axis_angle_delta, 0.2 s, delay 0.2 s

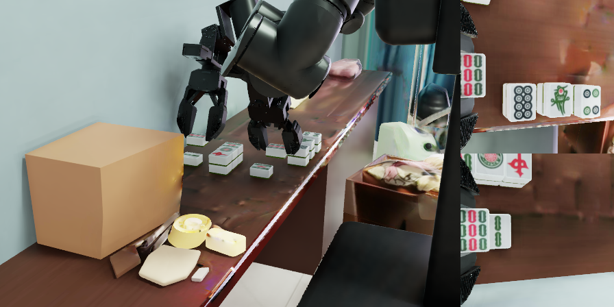R 439 -12 60, -1 48 -88, 100 2 0, 45. L 234 -13 55, 1 -47 -88, -100 -1 0, 45. Camera -135 1104 478, 38 -86 -35, -92 -40 0

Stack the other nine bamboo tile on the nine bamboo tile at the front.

right position: -0.7 -0.2 1.1; rotation: -0.20 -0.90 -0.39 0.3; gripper: 3.3
left position: -1.1 -0.7 -0.3; rotation: -0.68 0.20 -0.71 0.4; gripper: 3.3
